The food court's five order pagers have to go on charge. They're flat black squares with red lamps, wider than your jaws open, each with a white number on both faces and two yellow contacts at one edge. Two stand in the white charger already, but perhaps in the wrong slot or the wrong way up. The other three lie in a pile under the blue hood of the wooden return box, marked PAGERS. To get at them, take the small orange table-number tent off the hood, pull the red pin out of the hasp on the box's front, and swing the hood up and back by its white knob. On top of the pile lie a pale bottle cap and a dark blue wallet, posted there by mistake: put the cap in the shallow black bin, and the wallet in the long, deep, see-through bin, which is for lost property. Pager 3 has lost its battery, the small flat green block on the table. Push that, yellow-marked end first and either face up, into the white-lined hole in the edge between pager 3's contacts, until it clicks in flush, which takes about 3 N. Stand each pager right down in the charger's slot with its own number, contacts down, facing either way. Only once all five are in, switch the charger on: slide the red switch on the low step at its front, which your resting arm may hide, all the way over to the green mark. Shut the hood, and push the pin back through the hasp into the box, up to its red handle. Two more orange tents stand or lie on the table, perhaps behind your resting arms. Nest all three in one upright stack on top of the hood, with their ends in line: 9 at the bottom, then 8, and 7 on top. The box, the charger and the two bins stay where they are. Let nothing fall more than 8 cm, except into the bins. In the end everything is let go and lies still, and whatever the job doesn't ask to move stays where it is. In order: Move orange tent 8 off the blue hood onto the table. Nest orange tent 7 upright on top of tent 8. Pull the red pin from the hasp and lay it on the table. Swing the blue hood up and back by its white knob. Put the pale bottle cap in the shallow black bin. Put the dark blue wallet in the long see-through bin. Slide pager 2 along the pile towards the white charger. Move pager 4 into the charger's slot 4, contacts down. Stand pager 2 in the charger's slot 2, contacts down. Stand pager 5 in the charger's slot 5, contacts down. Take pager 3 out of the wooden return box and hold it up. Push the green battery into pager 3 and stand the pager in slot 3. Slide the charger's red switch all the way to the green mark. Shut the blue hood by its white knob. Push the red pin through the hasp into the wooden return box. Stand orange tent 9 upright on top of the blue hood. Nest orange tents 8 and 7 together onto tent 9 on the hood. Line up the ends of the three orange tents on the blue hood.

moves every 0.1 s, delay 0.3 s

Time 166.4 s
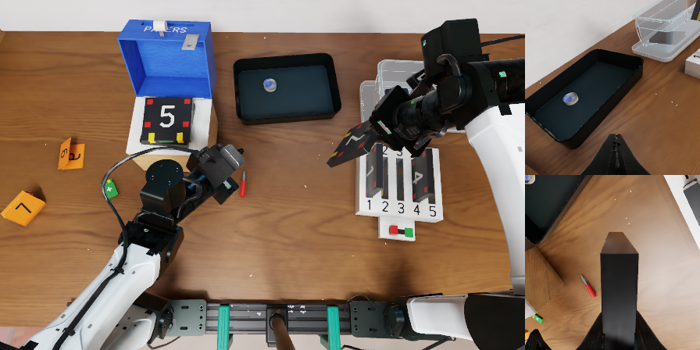C571 R552638317469592523572538443014 L489651317563529572569521431000

R536500494502485485490 L472493512490487497500
R538501491501483483490 L466496512486485497500
R531501492501487486490 L473496510490488497500
R527505493501486485490 L472493512491488497500
R523508493501484484490 L467498511487487498500
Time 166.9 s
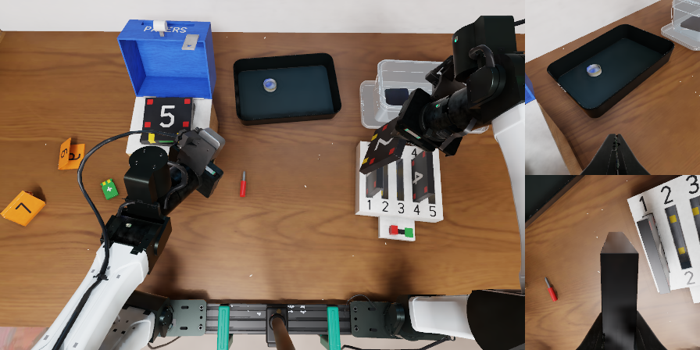C571 R565637314481596520588526459014 L476651320549544575582508443000

R520508492500488487490 L473498510490489498500
R515517491499487486490 L472499512489489498500
R511526490498486485490 L467503511485487498500
R508525489497489487490 L472502511489489498500
R506533490492491490490 L473500512490489498500
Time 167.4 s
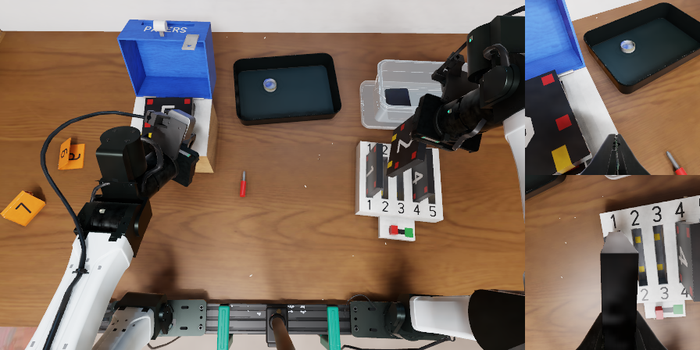C571 R570638315490597523596515475014 L465650323538554575589501454000

R504539493490493493490 L471502510488489498500
R504541494488495494490 L471503511488488498500
R503550494486496496490 L467502512487487498500
R503555494486498497490 L464503512486486498500
R502547491487499498490 L469503511489488499500
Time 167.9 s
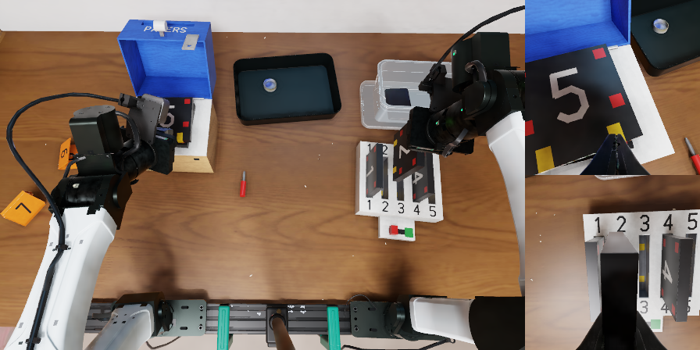C571 R572647315497598520599506485014 L452650326527566570595493469000

R502537488489499498490 L473504510490489499500
R502528489492499498490 L475505508490490499500
R502526489493499498490 L475505509490490499500
R502525488492500498490 L478505508491491499500
R502523488492500498490 L484505506494493499500
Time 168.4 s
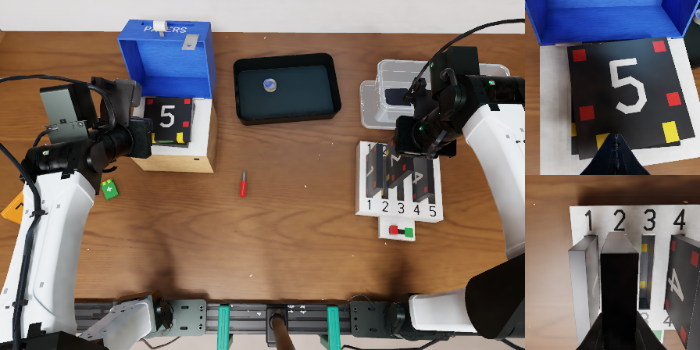C571 R573658317498599514599504487014 L441650329518577561598489484000

R502520488493500498490 L486505506495493499500
R501519488493500498490 L488506504494494499500
R502518488493500498490 L488506505494494499500
R502517488493500498490 L488506505494494499500
R502517488493500498490 L488506505495494499500
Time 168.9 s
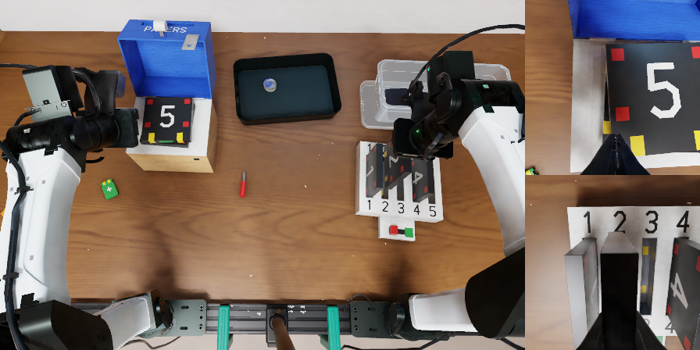C571 R573660317498599513599504487014 L435650331514582556599488493000

R501513490494500499490 L487507504495494499500
R500508494496500499490 L490507503495495498500
R500504497 L493507503496496498500
R500502498 L496507503497497499500
R500501498 L497507502498498499500
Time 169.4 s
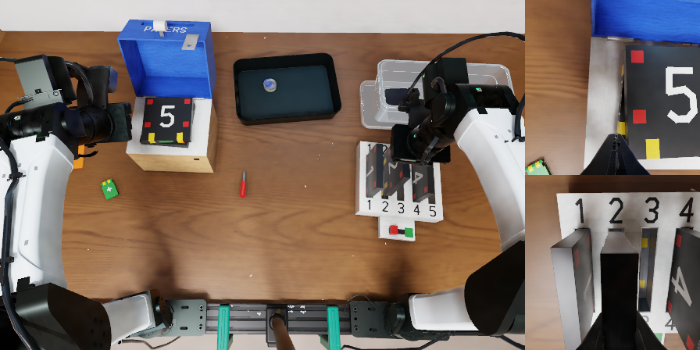C571 R573664314499600509599502487014 L431650331511584553599489498000

L497507502498498499500
L497507502498498498500
L497506502
L498503501
hold
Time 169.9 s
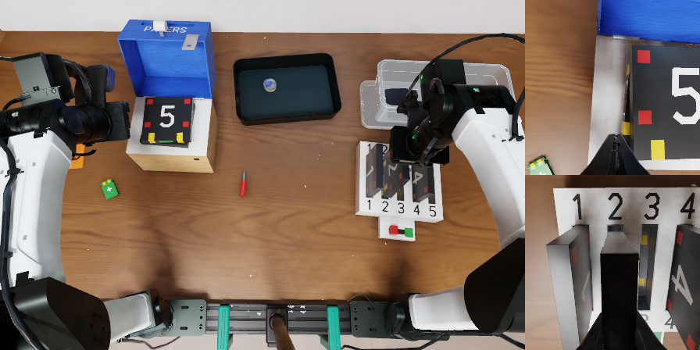C571 R573664314499600508599502487014 L430651332510585551599488500000

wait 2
R500501500
R500502500
R499503500
R499503501
R499502502
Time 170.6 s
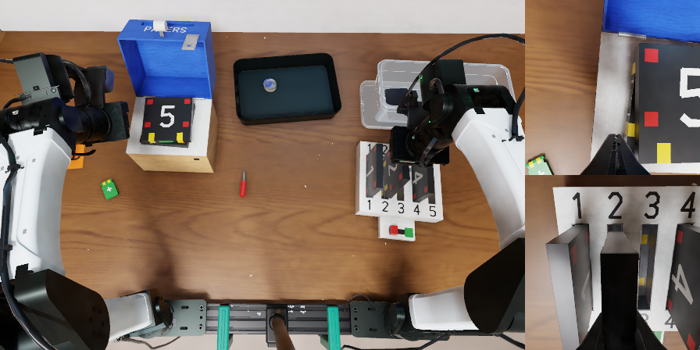C571 R573665314499600507599502487014 L430652332510585551599487501000

R500501503
R500500503
R500500503
R500500503
R500500502
R500501501
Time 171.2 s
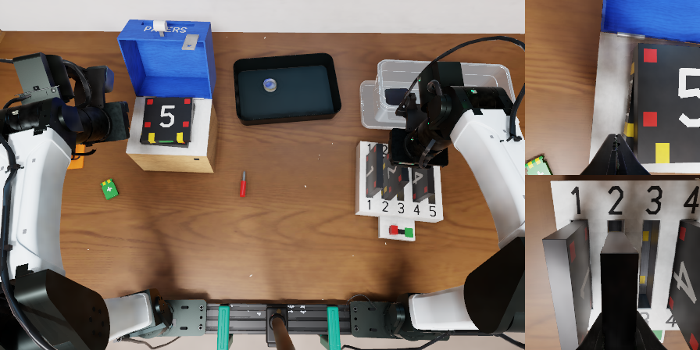C571 R573666313499600506599501487014 L430651332511585551599487501000

R500502501
R500504501
R500505500
R500505500
R500505500
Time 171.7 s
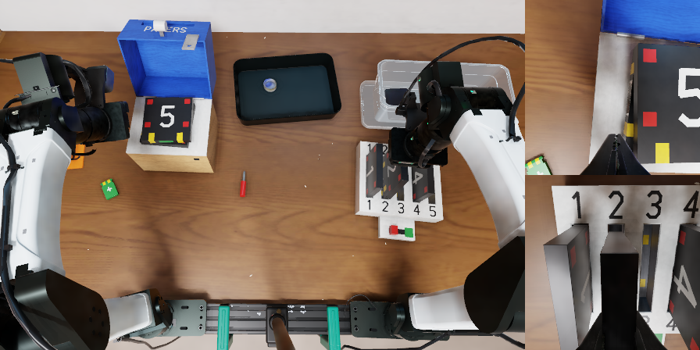C571 R573666314499600507599502487014 L430651332511585551599487501000

R500503500
hold
hold
hold
hold
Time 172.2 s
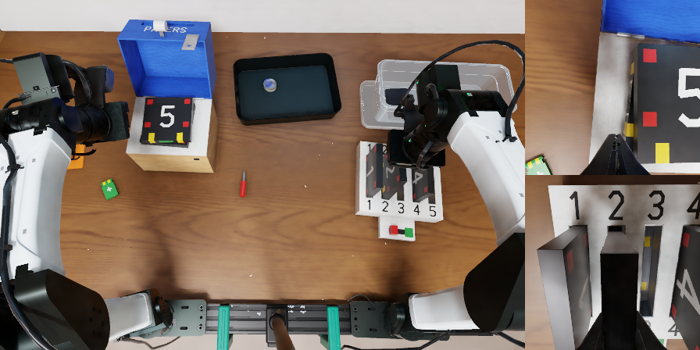C571 R573668314499600507599502487014 L430651332511585551599487501000

R500500504502500500490
R501501506503500500490
R501503505
R501504504502500499490
R501504504
R501505503
R501504502503500499490
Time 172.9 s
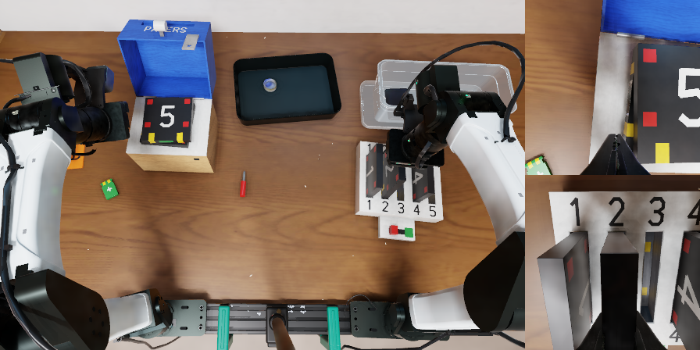C571 R573669315499600509599502487014 L430651332511585551599487501000

R501504501505500499490
R501503499506501499490
R500500498507501499490
R500501498506500499490
R500500498505500499490
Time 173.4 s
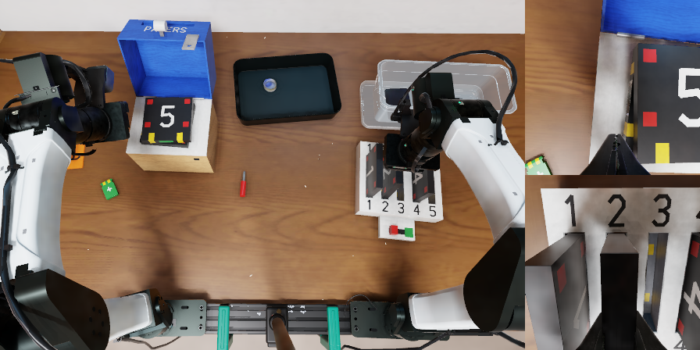C571 R573673314500599511599502487014 L430651332511585551599487501000

R500499498505500499490
R500501498504501499490
R500503497
R501503498
R501502498
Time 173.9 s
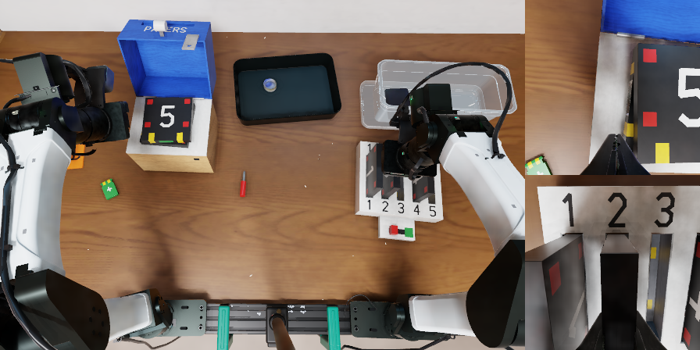C571 R573675313500599516599502488014 L430651332511585551599487501000

R501502499
R501502499
R501502498
R501502499
R501502499
R501502499
R501502499
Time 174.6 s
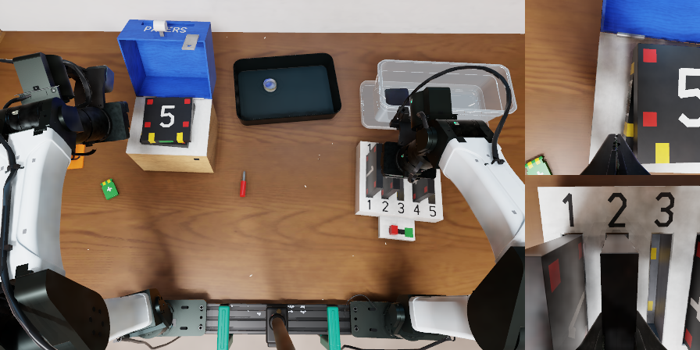C571 R573676313500598518599502487014 L430651332511585551599487501000

R501502499
R501502499
R501502499
R501502499
R501502499500500500514 L503510507
R501502499500500500511 L505520514
R501501499500500500508 L507531516
L509541512495501499500
R501492500 L509541506494501499500
R500487500 L508536502494500500500
R500477501 L506526498495500500500
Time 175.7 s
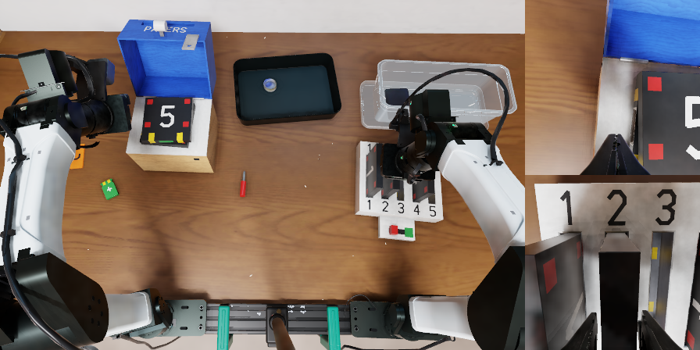C571 R573677313500598518599502487025 L430655340510582556599487500000

R500468506 L506519495495500500500
R500463511506500500500 L505516493495500500500
R501463513507500500500 L505515493495500500500
R501468511507500500500 L505515493495500500500
R501471511507500500500 L505515493495500500500
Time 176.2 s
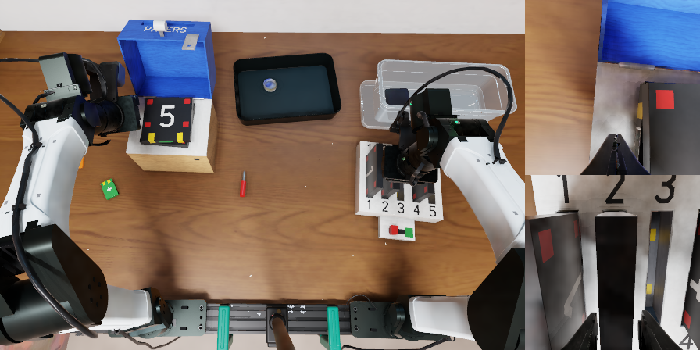C571 R573673310500599512599501487025 L430660342511583555599487500000

R501472509506500500500 L504513493496500500500
R501472509506500500500 L502508495
R501472510507500500500 L501504498
R501473509507500500500
R501473508507500500500
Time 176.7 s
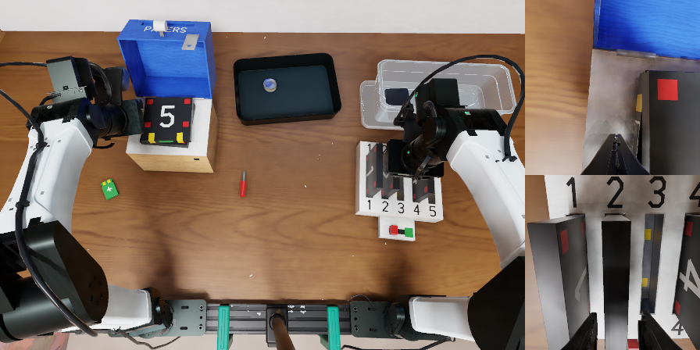C571 R573668311500599512599501487025 L431664340511585551599487501000

R501475508507500500500
R501478508507500500500
R501480508506500500500
R501481508506500500500
R501481508506500500500
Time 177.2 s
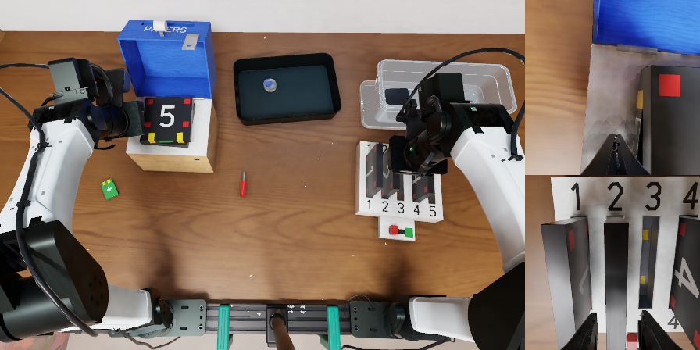C571 R573666311500599512599501487025 L432664340511585551599487501000

R501481508506500500500
R501484506505500500500
R500490503503500500500
R500497501
hold
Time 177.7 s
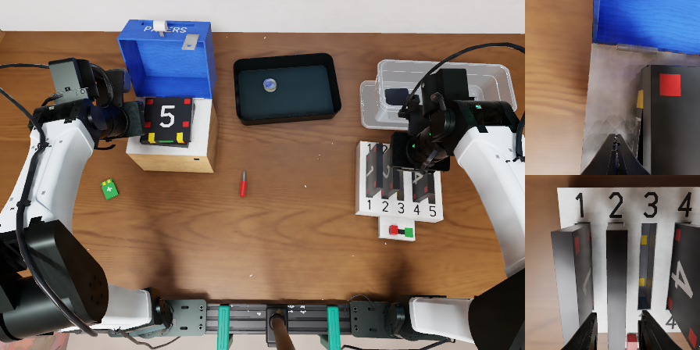C571 R573662313501599517599502487025 L432664340511585551599487501000

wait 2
L501499500
L502499500500501500500
L505499500
L507499501500502500500
L512499501500504500500
L514499501500504500500
L518499502500506500500
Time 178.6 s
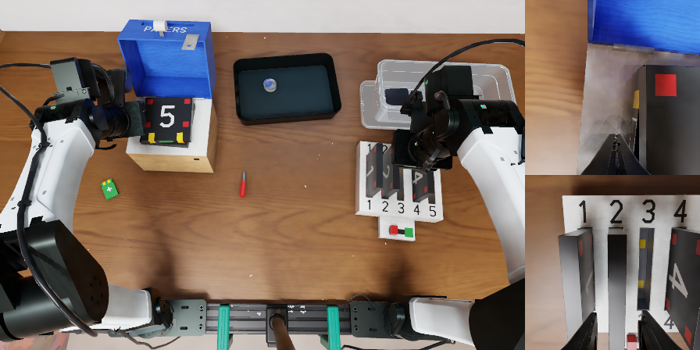C571 R573661313501598518599502487025 L433664340511585551599487500000

L522499501500506500500
L519499501500506499500
L516499501500505499500
L512499500500504499500
L510499500500503499500
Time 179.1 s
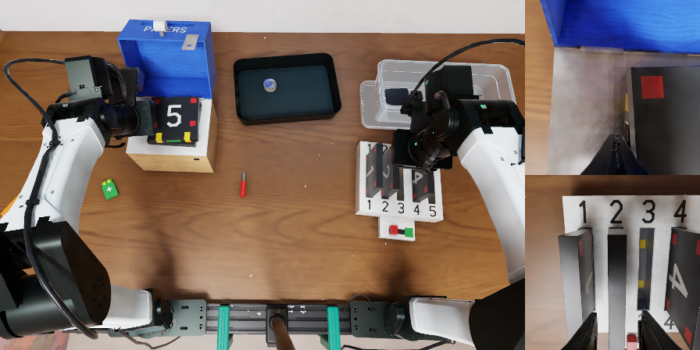C571 R573661313501598518599502487025 L439664341513586550599488494000

L508499500500503499500
L506499500
L505499500
L505499500
L501497500
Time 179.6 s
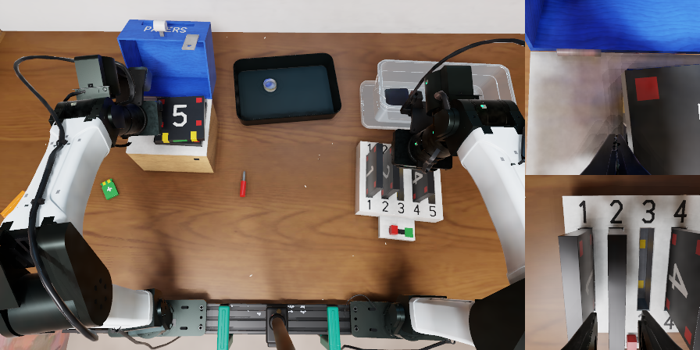C571 R573661313501598518599502487025 L441664341514586550599489493000

L497496500
L496496500
L495490500501499498500
L493483500501497499500
L493483500501492499500
L493482503503489499500
L492483504504490500500
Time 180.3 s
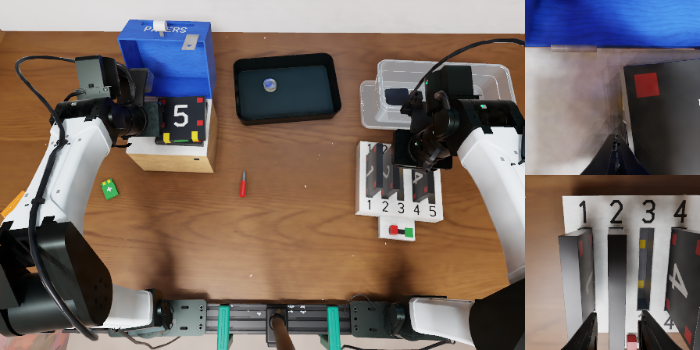C571 R573661313501598518599502487024 L441665339515587547599488492000

L492482504505492501500
L492482504505495502500
L493482503505496502500
L494482503505497502500
L494482503505497502500
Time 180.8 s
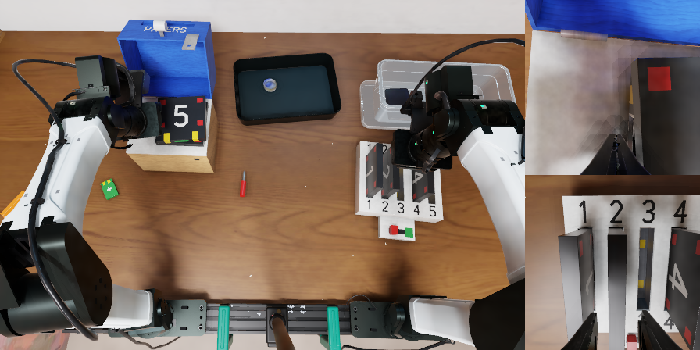C571 R573661313501598518599502487024 L440665339513587547599486500000

L495484503505498502500
L496490503503499501500
L497494503
L499497503
L499498502
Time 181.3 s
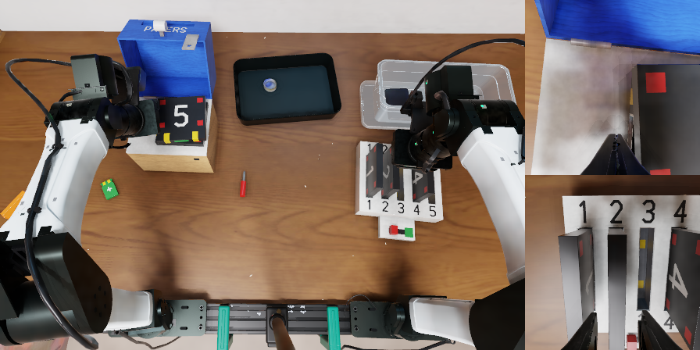C571 R573661313501598518599502487024 L440662339511586550599487501000

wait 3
L501500501
L503500501
L508501500500502500500
L512502500500503500500
L518502499499505500500
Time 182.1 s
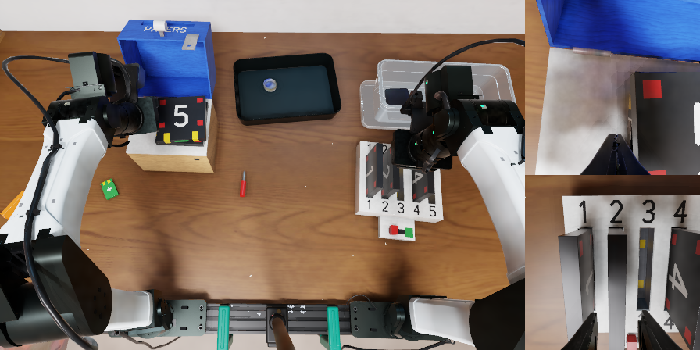C571 R573661313501598518599502487024 L440660340511585551599487501000

L522502499499506500500
L523502499499506500500
L524502499500506500500
L521502498500506499500
L518502498499505499500
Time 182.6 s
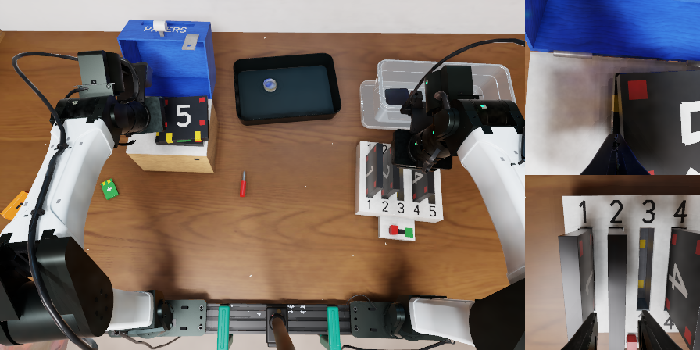C571 R573661313501598518599502487024 L445660340512585551599488496000

L514502498499504499500
L512502498499504499500
L510502498499503499500
L508502498
L507502498
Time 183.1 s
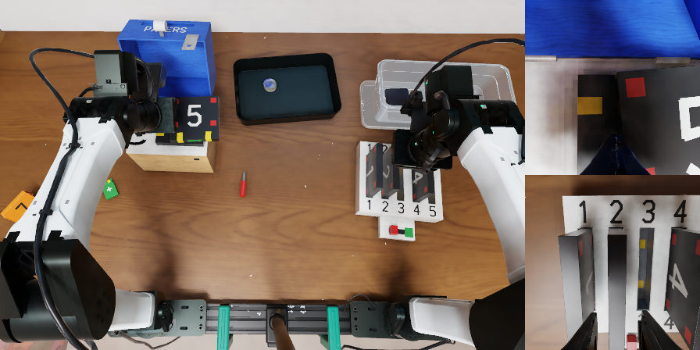C571 R573661313501598518599502487024 L450660341514585550599488492000

L507502498
L502499496
L496495494
L491480486
L489465480
L487459483504501499500
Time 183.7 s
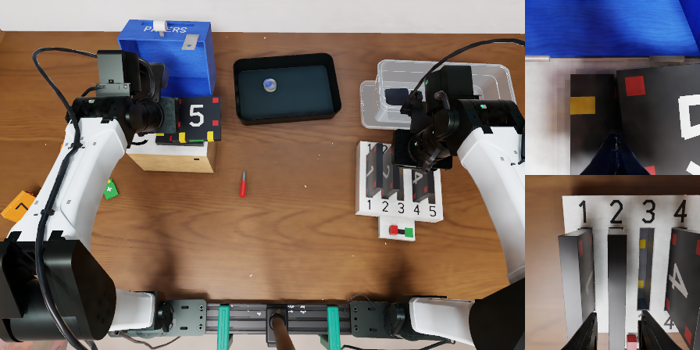C571 R573661313501598518599502487024 L450660339515586548599488491000

L489463488505501499500
L493481493
L496494496
L498500498
L497500498
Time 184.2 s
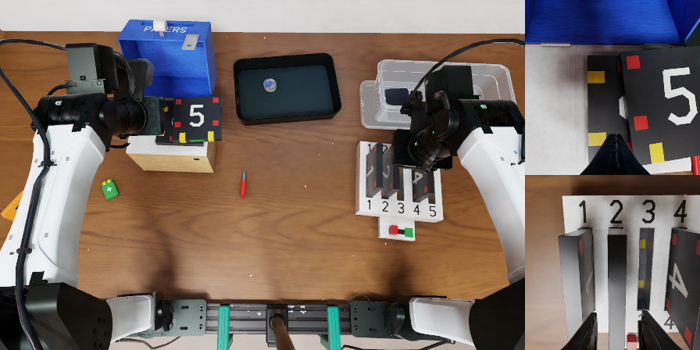C571 R573661313501598518599502487024 L447648333516585550599487490000

L497500498
L497500498
L498500499
hold
hold
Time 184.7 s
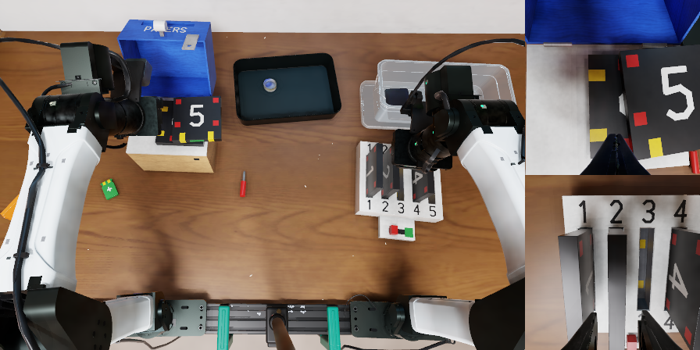C571 R573661313501598518599502487024 L447648333517585550599487490000

hold
L502500498501498499540
L504501497503497497540
L510503493506492493528
L516508487507488489506
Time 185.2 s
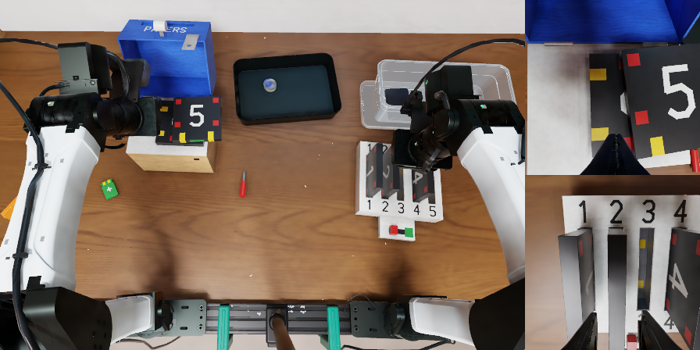C571 R573661313501598518599502487024 L446648333517585550599487489016

L520513482506485485500
L522515481506483483500
L522516481506482481500
L521517481506481481500
L519517481506480481500
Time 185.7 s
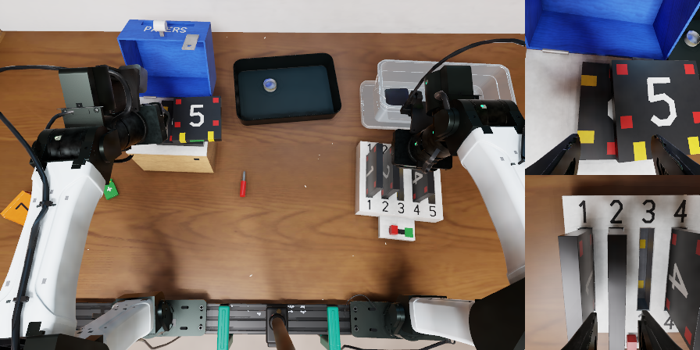C571 R573661313501598518599502487024 L452646330519571567597475499044

L517518482505479481500
L514519482505478481500
L512520483505477481500
L510520483505477481500
L508520484506476482500
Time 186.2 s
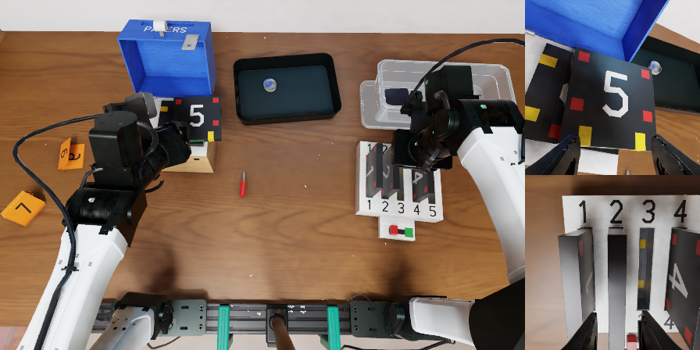C571 R573661313501598518599502487024 L461646324521555580588454508044

L507519484506476482500
L505520484506475482500
L502519484507474482500
L500519484507473483500
L499518484508473483500
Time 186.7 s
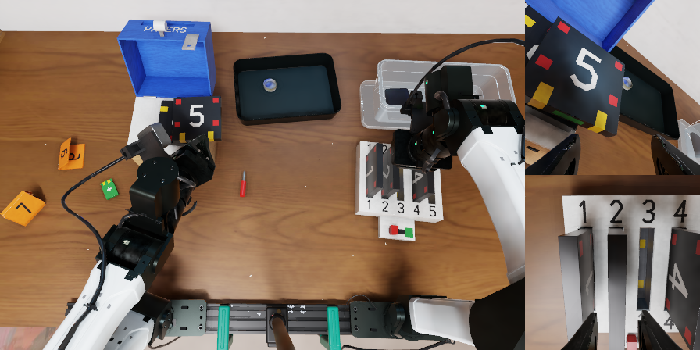C571 R573661313501598518599502487024 L470648317516539591573433515044

L497518485509472484500
L495521487508472485500
L493522488508472485500
L491522492509472485500
L490522495510473485500
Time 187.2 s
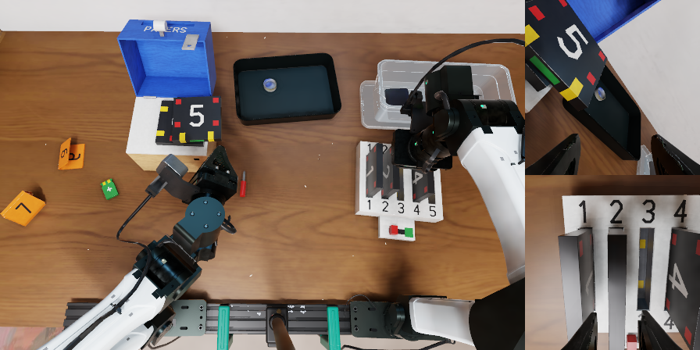C571 R573661313501598518599502487024 L479650312503522597550415518044

L489524501510474487500
L489523504510475487500
L489522510510476487500
L492518514511477486500
L492514508507484491500
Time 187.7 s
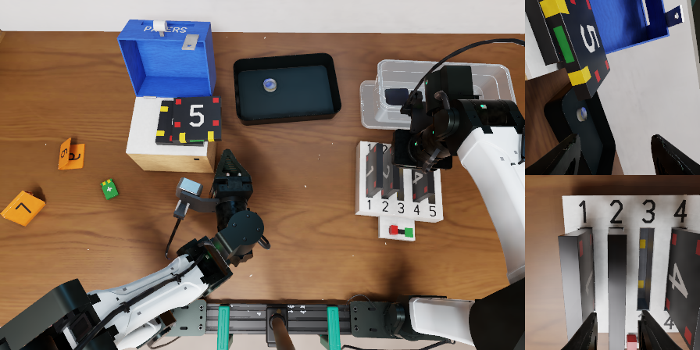C571 R573661313501598518599502487024 L481656313479510597525404515044

L490515508506485493500
L490512508507485493500
L493515510506486494500
L492514504502489497500
L490512503500492500500
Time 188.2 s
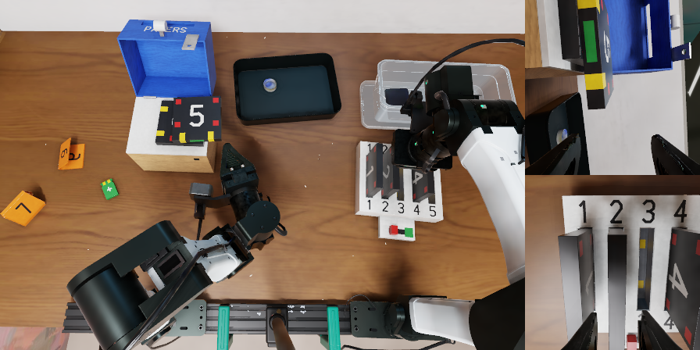C571 R573661313501598518599502487024 L482659320463501593505400504044

L490509503500495500500
L490510505500496500500
L492510505499497501500
L494509506
L495509505
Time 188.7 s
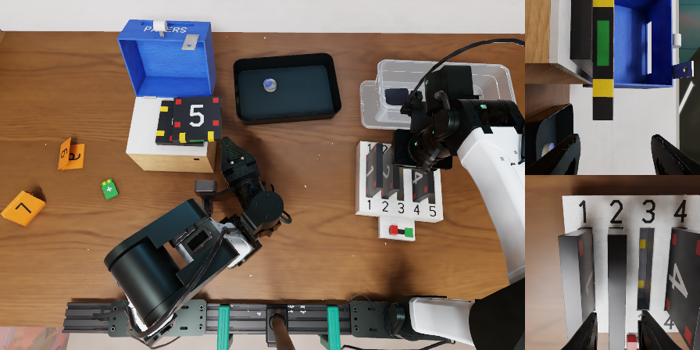C571 R573661313501598518599502487024 L480661323455500589501400500044

L496509503
L498510501
L499510499
L499510499
L498510499
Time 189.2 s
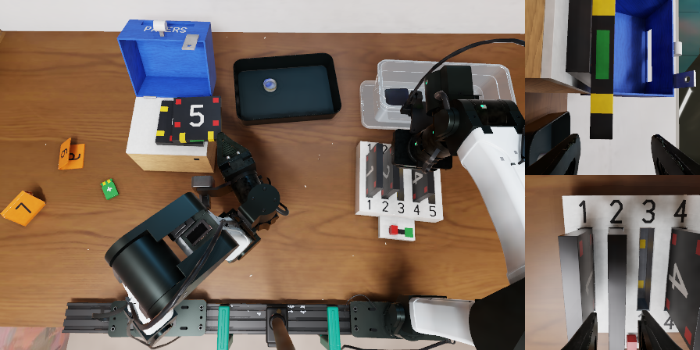C571 R573661313501598518599502487024 L478661325453500588500400499044

L498510498
L498507498
L498504498
L498503498
L498503498
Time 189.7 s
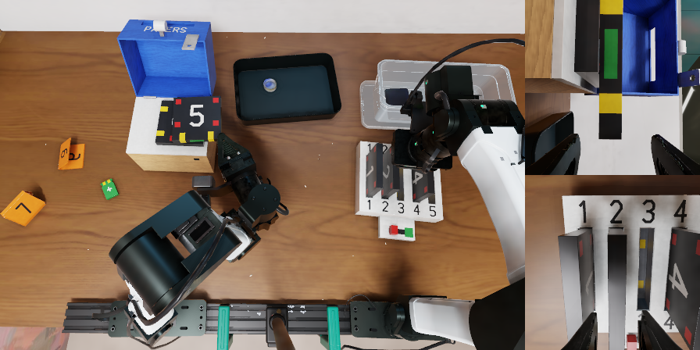C571 R573661313501598518599502487024 L478662325453500588501400501044

L498502498
L498502498
L499502499
hold
hold
hold
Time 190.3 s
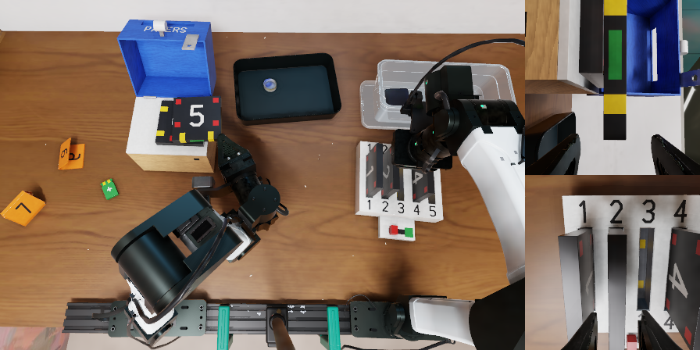C571 R573661313501598518599502487024 L478663325453500588501400501044

hold
L498500505
L496500510
L493500515
L494499518
L497497518
L500495517
L502494515
L502495514
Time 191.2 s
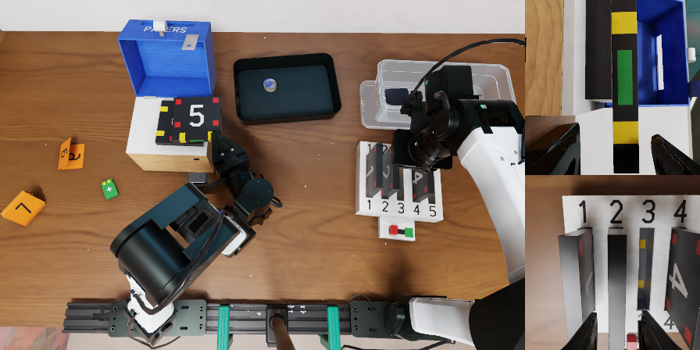C571 R573661313501598518599502487024 L474664329451501587503400503044

L502495513
L501496513
L501495514
L502495511
L503496509
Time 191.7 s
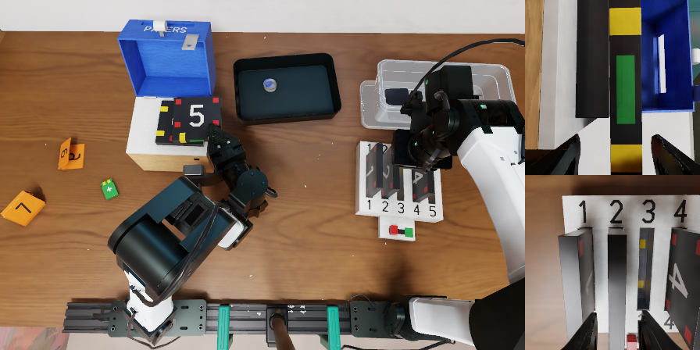C571 R573661313501598518599502487024 L472664333452501588502400502044

L504496506
L504496506
L504496506
L504496506
L503497504
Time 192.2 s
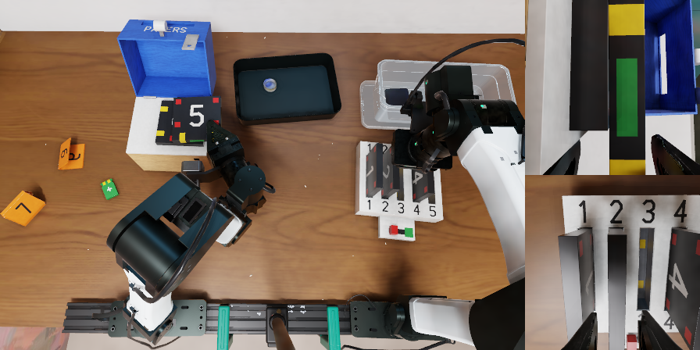C571 R573661313501598518599502487024 L472664334453501588502400502044

L501498502501500500491
L500499501501500500491
L500499501500500500482
L500498500501500500482
L500498500501500499482
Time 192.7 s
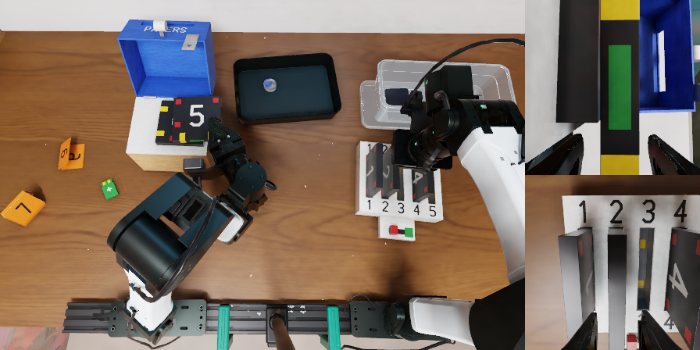C571 R573661313501598518599502487024 L473663335453501588502400502036

L500498500501500499486
L500500500500500500489
L500500500500500500489
L500500500500500500494
L500500500500500500494
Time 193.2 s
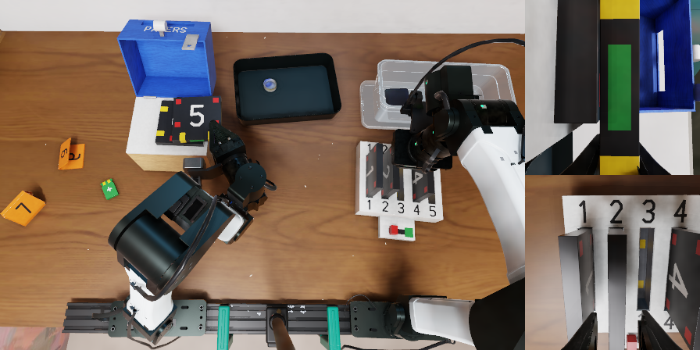C571 R573661313501598518599502487024 L473663335453500588502400501014

L500500500500500500494
hold
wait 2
R494499500500500503530 L501496499
R489498501500499506530 L502492499
R477495503500499513516 L511484498
